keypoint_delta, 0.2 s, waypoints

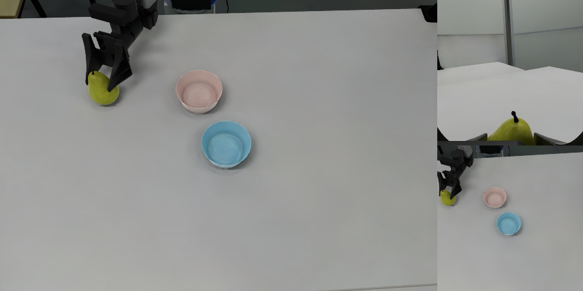R -284 701 501, -36 -11 -92, -93 6 36, 59. Camera 755, 2 90 43, 100 -2 0

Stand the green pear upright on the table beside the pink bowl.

R500498500464499515537494487
